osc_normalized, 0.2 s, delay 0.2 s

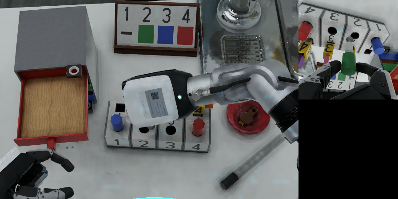R 333 15 153, 40 7 -91, -19 98 -1, 24, tips 11 112 168, 7 158 176, -1 112 105, -22 117 102, -41 128 102. L 190 163 166, 4 -96 -27, 95 13 -30, 41, tips 13 106 164, 20 169 177, 17 111 102, 38 117 97, 57 126 94. Camera -18 -4 843, 48 3 -88, 2 -100 -3

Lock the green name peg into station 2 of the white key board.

[0.005, 0.032, -0.002, -0.003, 0.008, 0.005, 0.86, 0.000, 0.000, 0.000, 0.000, 0.000, 0.000, 0.000, 0.000, 0.000, 0.000, 0.000, 0.000, 0.000, 0.000, 0.000, 0.000, 0.000, 0.000, 0.000, 0.000, 0.000, 0.02, 0.000, 0.000, 0.000, 0.000, 0.000, 0.000, 0.000, 0.000, 0.000, 0.000, 0.000, 0.000, 0.000, 0.000, 0.000]
